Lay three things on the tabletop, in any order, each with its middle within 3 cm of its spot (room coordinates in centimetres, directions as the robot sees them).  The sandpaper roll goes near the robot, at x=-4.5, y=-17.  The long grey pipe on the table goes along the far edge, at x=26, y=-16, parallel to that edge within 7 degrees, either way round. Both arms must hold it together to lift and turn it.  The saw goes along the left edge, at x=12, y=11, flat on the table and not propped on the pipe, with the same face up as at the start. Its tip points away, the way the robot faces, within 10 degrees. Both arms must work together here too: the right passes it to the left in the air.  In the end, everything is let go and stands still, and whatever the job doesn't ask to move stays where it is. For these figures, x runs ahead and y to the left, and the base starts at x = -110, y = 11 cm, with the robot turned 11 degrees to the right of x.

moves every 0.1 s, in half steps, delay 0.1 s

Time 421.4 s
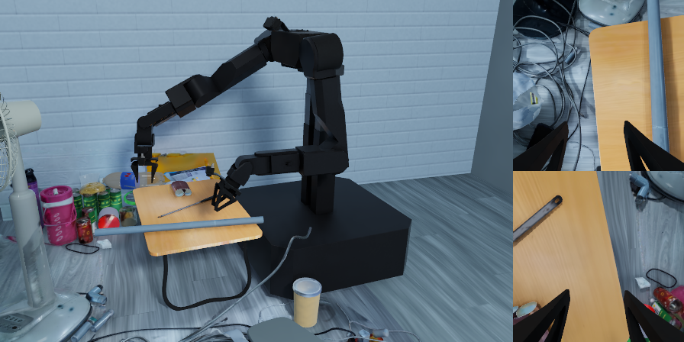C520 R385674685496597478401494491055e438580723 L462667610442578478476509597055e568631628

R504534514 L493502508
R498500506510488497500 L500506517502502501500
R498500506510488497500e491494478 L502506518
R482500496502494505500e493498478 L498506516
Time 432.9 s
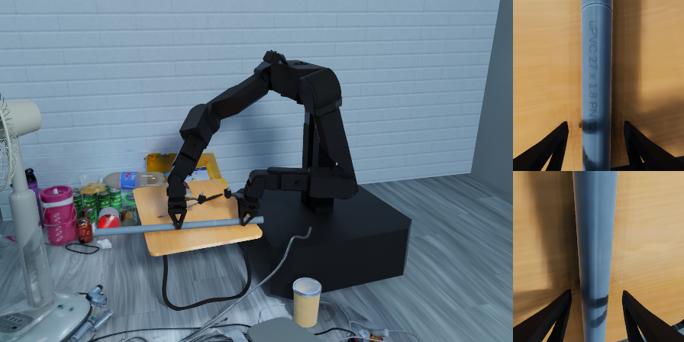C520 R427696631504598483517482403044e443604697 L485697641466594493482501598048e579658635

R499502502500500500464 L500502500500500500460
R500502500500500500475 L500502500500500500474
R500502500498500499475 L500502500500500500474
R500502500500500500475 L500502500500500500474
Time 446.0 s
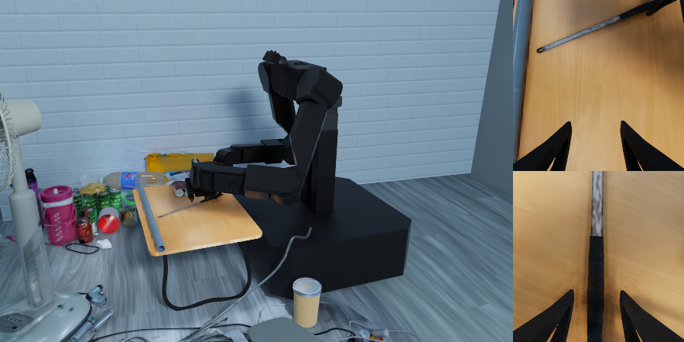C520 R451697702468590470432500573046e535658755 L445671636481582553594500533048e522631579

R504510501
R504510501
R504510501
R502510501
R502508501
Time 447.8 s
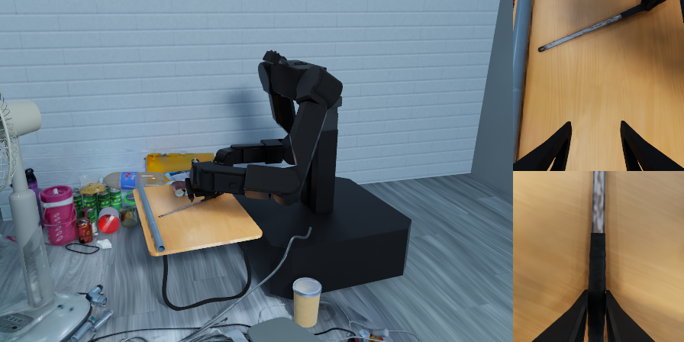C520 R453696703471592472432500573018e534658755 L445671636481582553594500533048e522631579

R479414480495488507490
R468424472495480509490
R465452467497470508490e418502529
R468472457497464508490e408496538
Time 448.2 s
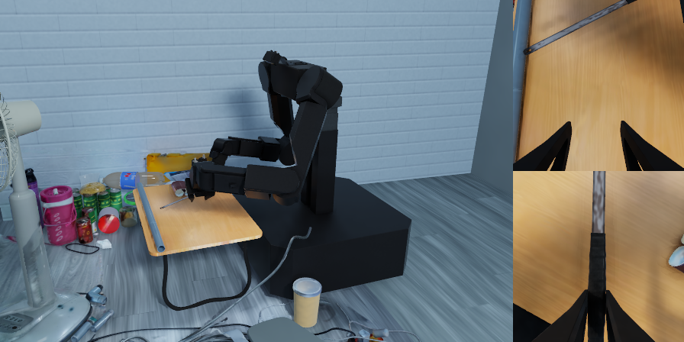C520 R451683699474591467424502565018e528659755 L445671636481582553594500533048e522631579

R470490458502460505490
R473500457502460501490
R472502452500460500490
R468502457502462501490e391478521
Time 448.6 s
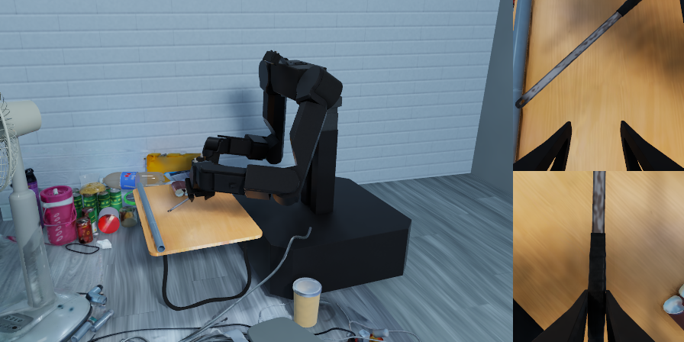C520 R447680690483590460408500540018e510657760 L445671636481582553594500533048e522631579

R471502456500462500490e386470524
R470504464504460501490
R472504458502462501490
R472502452500462500490
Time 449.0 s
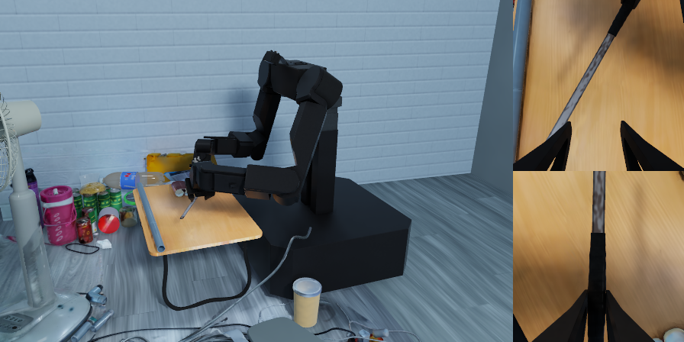C520 R443681681494590458401500512018e490652763 L445671636481582553594500533048e522631579

R472502454501464498490e396456487
R471502462500470500490e401452491
R474504483506476502490
R483504481503484499490
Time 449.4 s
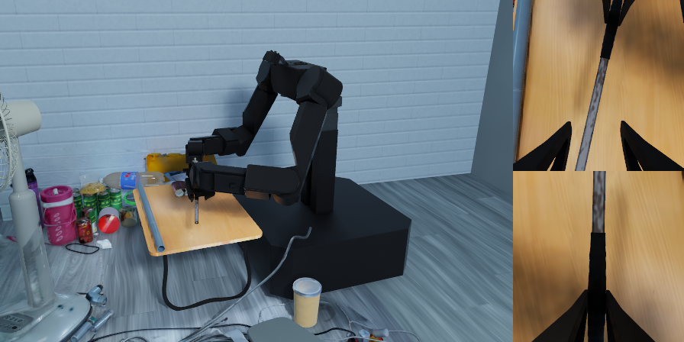C520 R439680672505590457401499487018e473645759 L445671636481582553594500533048e522631579

R489502477500484500490
R488496475498486499490e456474487
R489492471496486499490e457474485
R490496482499486502490
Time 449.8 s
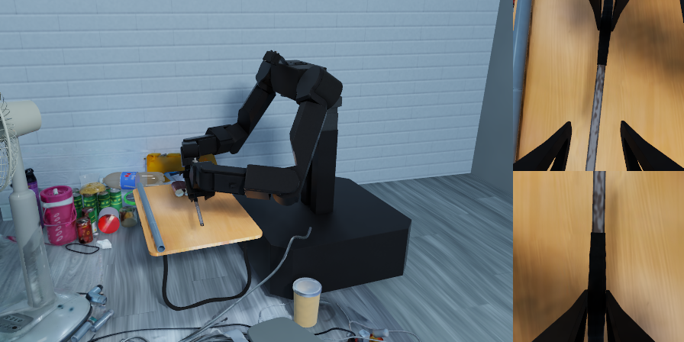C520 R438681669511590459403500476018e467641757 L445671636481582553594500533048e522631579

R487500493
R491498488500492500490
R491494482498488499490
R487492483497494501490
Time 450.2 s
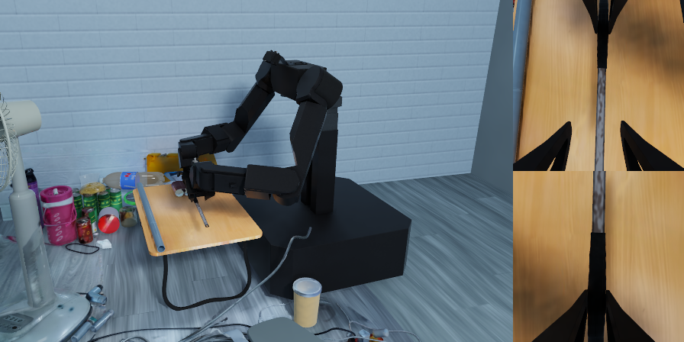C520 R436682669513591460405501469018e463638755 L445671636481582553594500533048e522631579

R494492481e482490492
R502494482e487494493
R497494490
R494492494
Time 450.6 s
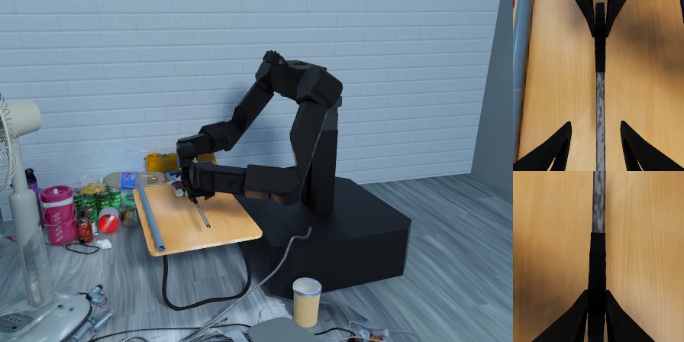C520 R436682667515591460406501467018e460637754 L445671636481582553594500533048e522631579

R494492494
R494492494
R498496495
R501500498
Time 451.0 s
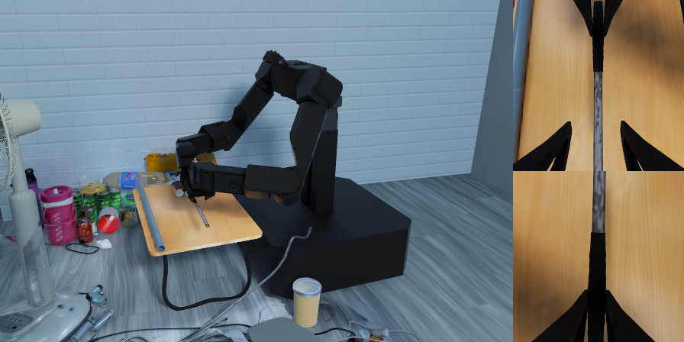C520 R435681666514591460406500467018e460636753 L445671636481582553594500533048e522631579

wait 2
L497504508
L497506516
L497524520
L497540520503502499500
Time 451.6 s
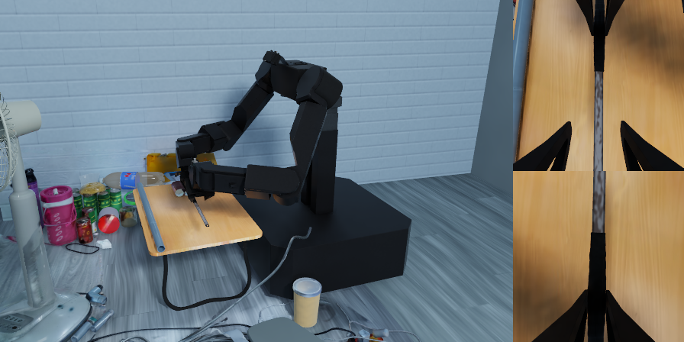C520 R435681666514591460406500467018e460636753 L445671635480583552594501534048e522632579

L499538521505502498500
L495536507
L497530503
L498528506
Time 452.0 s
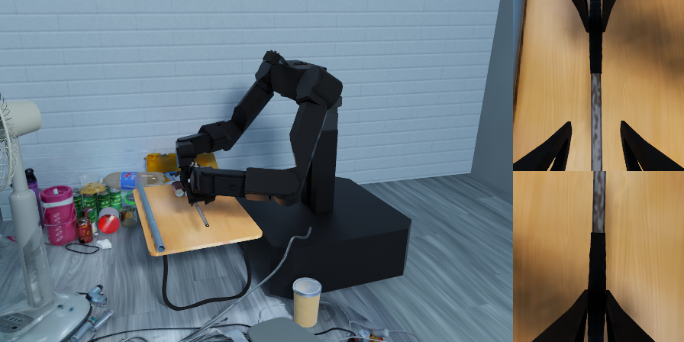C520 R435681666514591460406500467018e460636753 L445677638480582553595502532048e522634582

L499524508
L498524506
L498518506
L498518506
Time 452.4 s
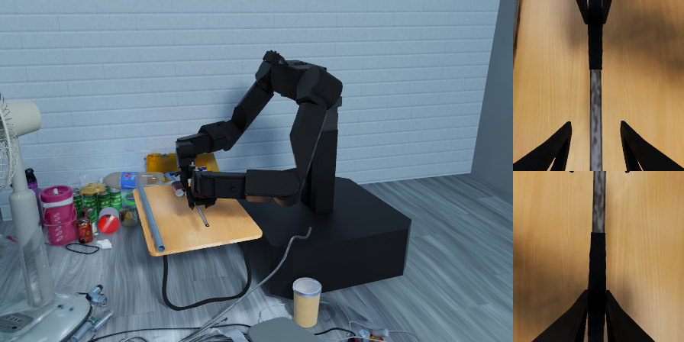C520 R435681666514591460406500467018e460636753 L445680638480582553595502532048e522635583

L497520508
L497520508
L499514508501500496460
L498508506501500498460
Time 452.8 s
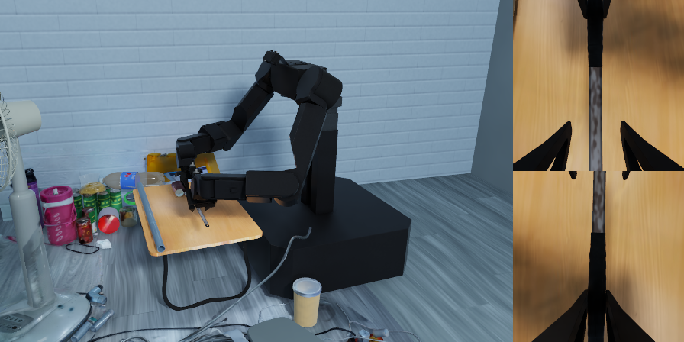C520 R435681666514590460406500467018e460636753 L445682638480582554595501532041e522635583

L495506507503500499467
L495506507503500499488
L496506505501500498489
L498506506500500500489
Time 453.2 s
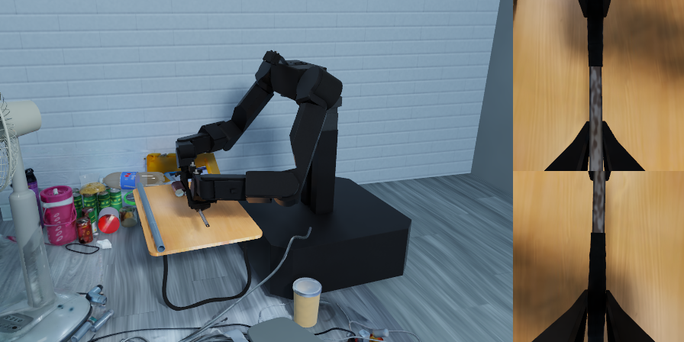C520 R435681666514591460406500467018e460636753 L445682638481582554595501533012e522636583

L498504506500500500489
L499504504
L498502506
L499502504
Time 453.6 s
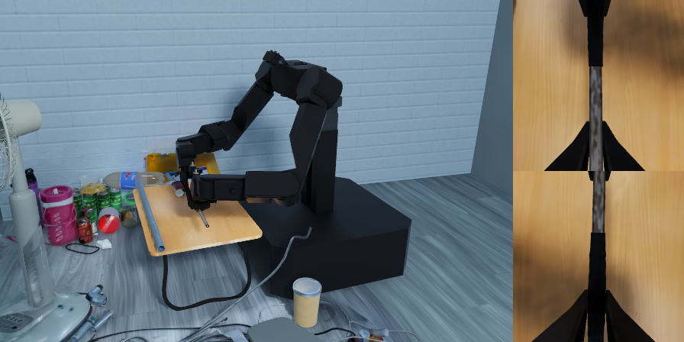C520 R435681667514591460406500467018e460636753 L445683638481582554595501533012e521636584

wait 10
R501500498500498500533
R501500498500498500533
R499502497500500500527
R495502502502500501507 L503504491
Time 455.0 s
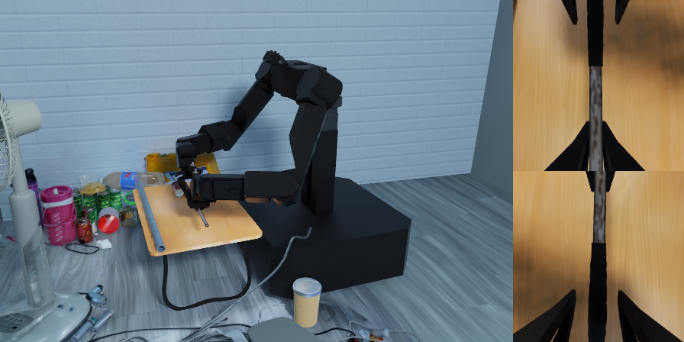C520 R436681666515590459406500467045e460636753 L444682640481582554595500533012e521636585

R496504505 L504504489
R494504504 L503504492
R496504505 L503504492
R496484505 L503504492
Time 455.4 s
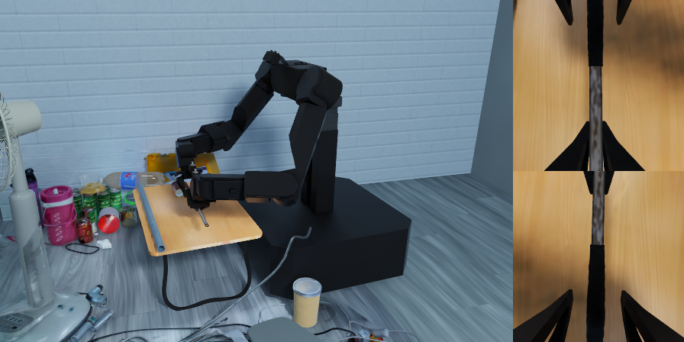C520 R435680666514590459406500467049e459636753 L444682640481582554595500533012e521636585

R499464504 L502502494
R496440501 L501502496500502500490
R496430505
R495458509e467458527
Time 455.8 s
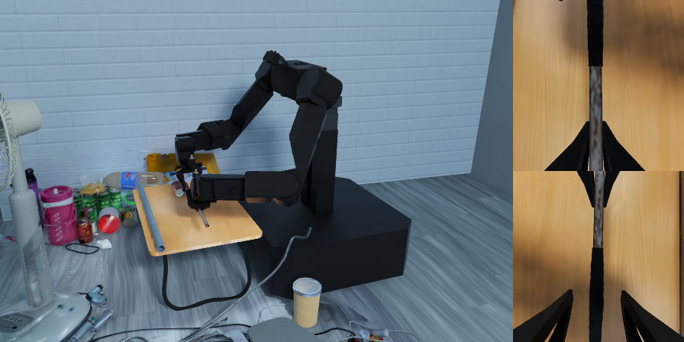C520 R436672665516590459406502467049e457634754 L445682639481582555595500532012e521636584

R495480515e468456531 L502504494500512500490
R495490532507498505500 L505504491500520500490
R491494539504500501540 L498502480498526499490
R490498541502498501540e486466540 L501500479498534499490
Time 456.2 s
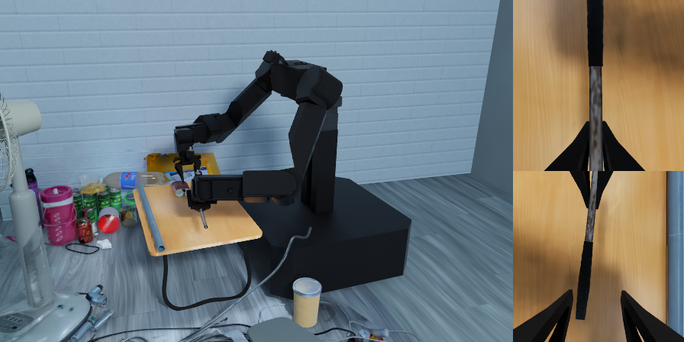C520 R434666667514590459406500467056e452627758 L447683639487581557598500521012e519634583

R480504557504500501531e485458548 L499502478498536499490
R476504568507498505512 L501500485498536499490e440444483
R480506563 L500494500503536499490e431426478
R484506558504498501500 L505502480494542500490
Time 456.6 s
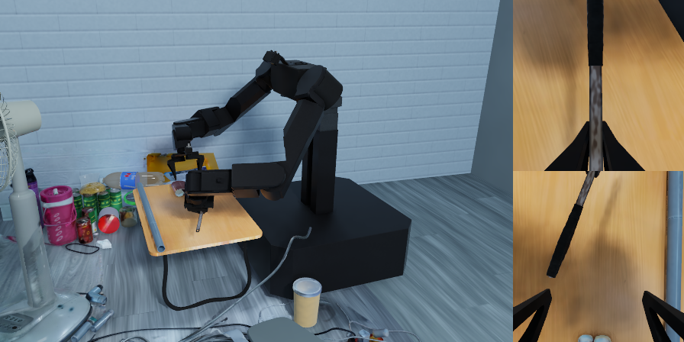C520 R431665677514591461406500466093e451621766 L448683635503580559600500495012e509625581

R478506562 L509496475496540499490
R476506564 L510502478494542500490
R473504565504504499500e503472541 L511502481494542500490
R471504566506504502500e503472539 L514502477494540500490
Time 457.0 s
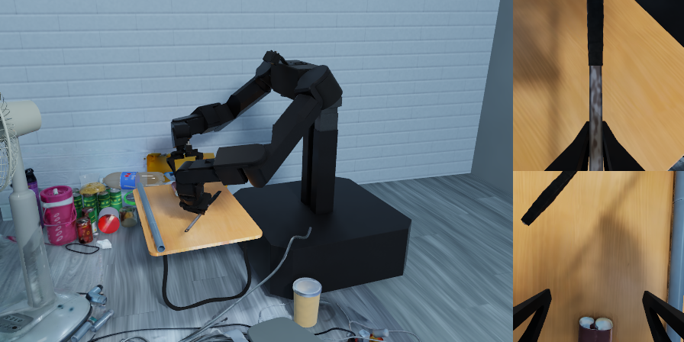C520 R429666686515591462407500464093e452617772 L449683632519580557594501467012e496609579

R470504568506502502500 L513502481494540500490e447434518
R477510566 L512502483496542499490e449442525
R473508565506502502500 L506500483494542500490
R472506567506504502500 L507500492496540499490
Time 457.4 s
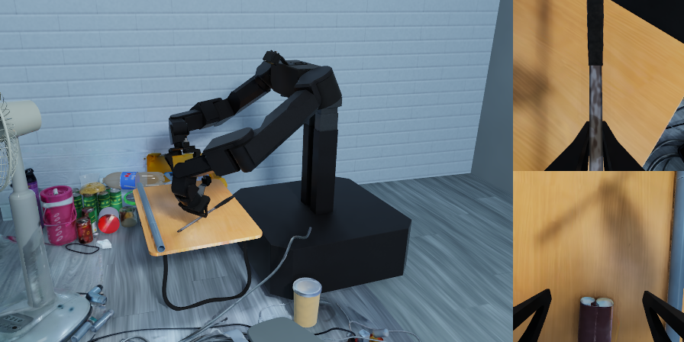C520 R425665697515592463407500463093e453613778 L452683627533581548582501442012e488597581

R471504566506504502500 L510510491498542499490
R472504569506504502500 L505514485496540501490
R470518568504504501500 L504528482496538501490
R470532568 L503536484496540499490
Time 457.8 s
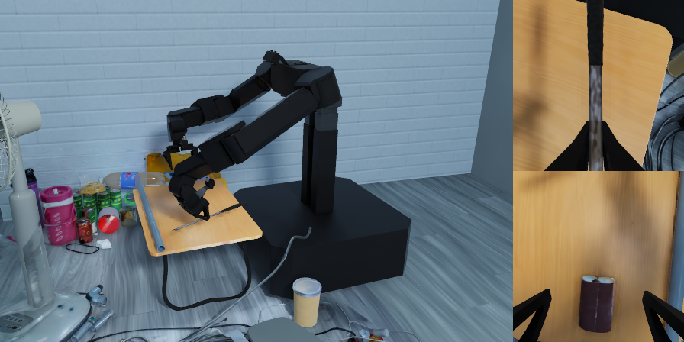C520 R421666708514593465408499462093e454610783 L454685625545581537561502421012e482593586

R480544557503506497500 L503536486496530499490
R490550545505506498500e508506507 L501532492496520501490
R494542530e502500505 L501526492496516501490
R499534527 L505526498497512497490
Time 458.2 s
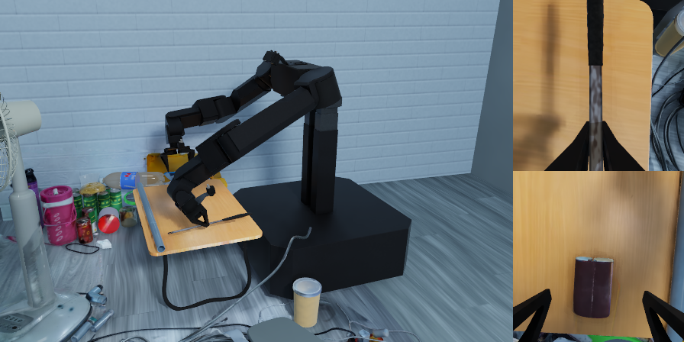C520 R416672716512593465407498463093e456611785 L454690622550583526544502410012e479594591

R496530530 L508526503499510497490
R501522522 L506520502499506497490
R501520515e494486504 L506518502499506497490
R501520515e492482506 L503520503498508499490
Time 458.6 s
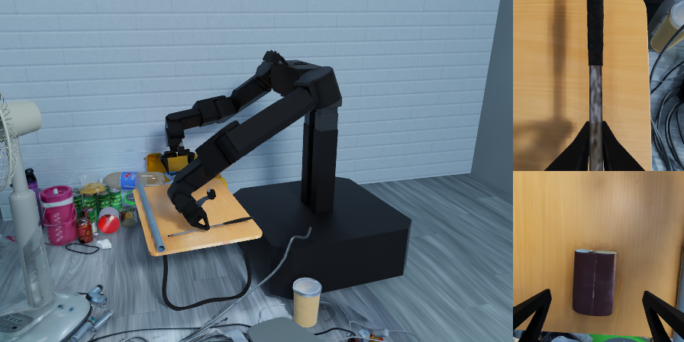C520 R416676718512593465407499464093e456611785 L455693621552582523539501408012e478595593

R500522530509498499500 L507524505499508497490
R495518528 L507524505499506497490e502528511
R495514520 L506520502e504524508
R500510513e492482506 L502516511
